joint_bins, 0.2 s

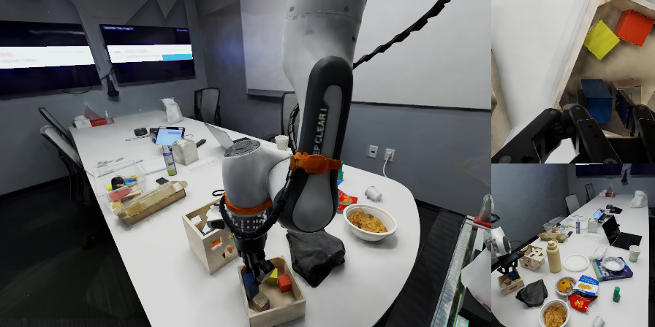R joints 17 33 10 -138 -30 169 -29, 390 254 66, -1 0 -100, -99 12 1, 36. Camera 108 469 542, 71 -56 -42, -65 -76 -9

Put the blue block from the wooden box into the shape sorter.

129 129 127 128 128 129 128 104
